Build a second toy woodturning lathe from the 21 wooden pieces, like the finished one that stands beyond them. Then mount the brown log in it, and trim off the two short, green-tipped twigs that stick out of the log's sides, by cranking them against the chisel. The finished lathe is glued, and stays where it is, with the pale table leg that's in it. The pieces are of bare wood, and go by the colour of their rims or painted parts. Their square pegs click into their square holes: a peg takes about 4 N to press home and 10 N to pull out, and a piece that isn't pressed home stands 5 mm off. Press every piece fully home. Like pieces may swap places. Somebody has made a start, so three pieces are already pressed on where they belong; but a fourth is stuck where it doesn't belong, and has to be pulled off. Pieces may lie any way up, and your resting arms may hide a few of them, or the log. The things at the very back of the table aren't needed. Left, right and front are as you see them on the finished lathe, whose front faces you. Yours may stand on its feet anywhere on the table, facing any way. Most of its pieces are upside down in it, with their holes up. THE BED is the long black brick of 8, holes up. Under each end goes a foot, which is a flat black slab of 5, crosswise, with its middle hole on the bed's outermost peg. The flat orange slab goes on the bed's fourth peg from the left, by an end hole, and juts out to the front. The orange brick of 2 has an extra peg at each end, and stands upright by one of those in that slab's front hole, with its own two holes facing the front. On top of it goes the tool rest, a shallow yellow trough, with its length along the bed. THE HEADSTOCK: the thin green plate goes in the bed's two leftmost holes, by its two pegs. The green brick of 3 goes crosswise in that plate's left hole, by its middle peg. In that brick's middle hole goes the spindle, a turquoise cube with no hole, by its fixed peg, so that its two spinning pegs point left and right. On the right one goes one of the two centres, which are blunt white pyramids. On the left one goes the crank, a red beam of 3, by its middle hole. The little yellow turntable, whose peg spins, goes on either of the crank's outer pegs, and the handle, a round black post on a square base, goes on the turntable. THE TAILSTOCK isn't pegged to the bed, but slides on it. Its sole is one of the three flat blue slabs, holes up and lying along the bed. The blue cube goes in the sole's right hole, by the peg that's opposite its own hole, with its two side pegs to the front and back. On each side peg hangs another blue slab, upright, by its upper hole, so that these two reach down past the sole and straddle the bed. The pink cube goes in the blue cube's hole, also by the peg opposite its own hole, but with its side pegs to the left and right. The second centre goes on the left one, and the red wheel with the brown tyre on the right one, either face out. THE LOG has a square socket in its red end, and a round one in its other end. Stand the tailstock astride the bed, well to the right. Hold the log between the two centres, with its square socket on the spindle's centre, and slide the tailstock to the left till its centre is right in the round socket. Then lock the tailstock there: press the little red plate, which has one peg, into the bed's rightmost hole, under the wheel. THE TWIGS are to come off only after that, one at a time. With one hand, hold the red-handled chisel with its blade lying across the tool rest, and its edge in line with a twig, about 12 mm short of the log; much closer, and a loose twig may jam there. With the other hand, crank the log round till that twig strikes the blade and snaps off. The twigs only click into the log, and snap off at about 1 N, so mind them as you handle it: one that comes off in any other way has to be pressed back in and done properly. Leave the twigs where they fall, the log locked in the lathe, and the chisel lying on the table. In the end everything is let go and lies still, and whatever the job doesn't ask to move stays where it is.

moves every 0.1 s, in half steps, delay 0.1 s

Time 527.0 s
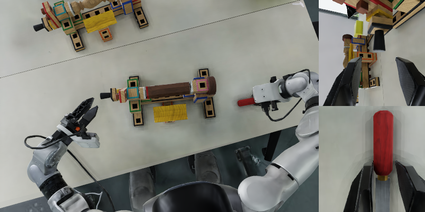C580 R577710296457590495481497598037e586644264 L457688288556526579504594466040e449675217

R507502496
R508502494
R509500496
R507500496
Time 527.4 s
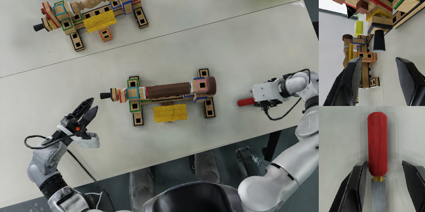C580 R577710296457590495482497598039e586644264 L457688288556526579504594466040e449675217

R503492495498498500500
R498484491496496499500
R493462494
R490446500
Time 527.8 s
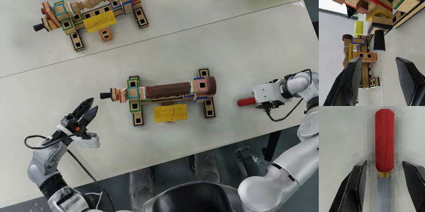C580 R578708295459591493481499598039e586642263 L457688288556526579504594466040e449675217

R499430498
R505422497
R504448499
R496478499
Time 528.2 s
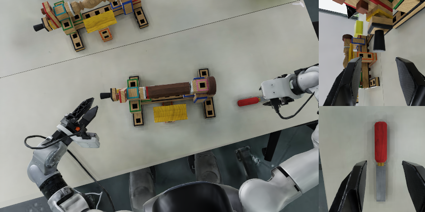C580 R579695295459591493481499598039e588634260 L457688288556526579504594466040e449675217

R491494502
R490494506
R492494508
R492494508
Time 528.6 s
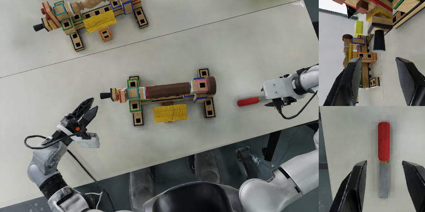C580 R579695294459591491481501598039e589633259 L457688288556526579504594466040e449675217

R492494508
R492496506
R495496505
R497498503
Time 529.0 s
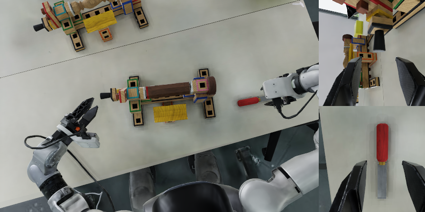C580 R579695295459591492480500598039e589633259 L457688288556526579504594466040e449675217

hold
hold
hold
hold
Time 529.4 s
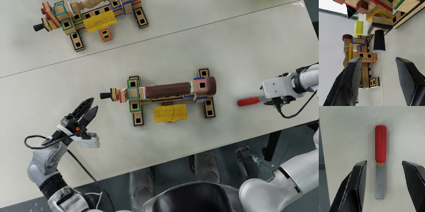C580 R578694295458590493480499598039e588633259 L457688288556526579504594466040e449675217

hold
hold
hold
hold
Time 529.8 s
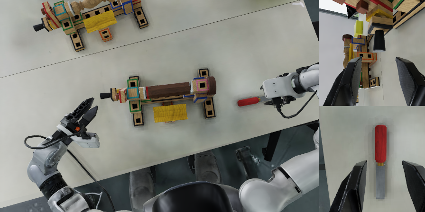C580 R578694295458590493480499598039e588633259 L457688288556526579504594466040e449675217

hold
hold
hold
hold
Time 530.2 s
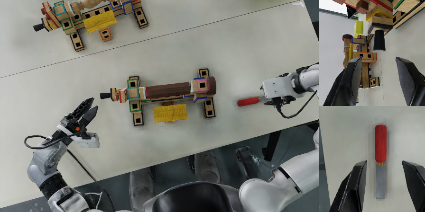C580 R578694295458590492480499598039e588633259 L457688288556526579504594466040e449675217

hold
hold
hold
hold
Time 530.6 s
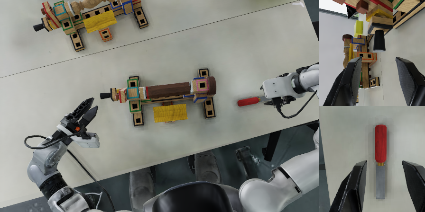C580 R578694295458590492480499598039e588633259 L457688288556526579504594466040e449675217

done
